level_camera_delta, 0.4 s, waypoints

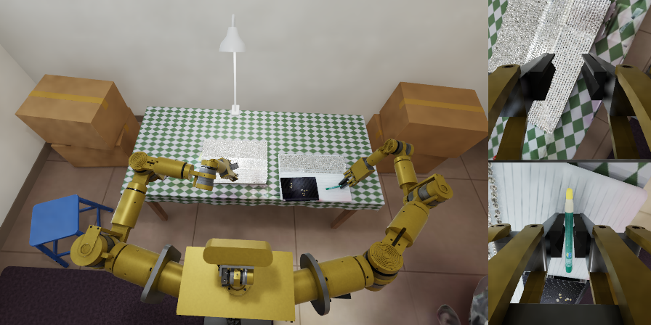R 561 1287 605, -24 97 -5, 22 0 -98, 9. L -34 1143 609, 22 89 39, 38 29 -88, 30. Camera 1330, 1 86 50, 100 -1 0

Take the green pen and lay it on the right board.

R499505500500500500491 L500500500500500500501
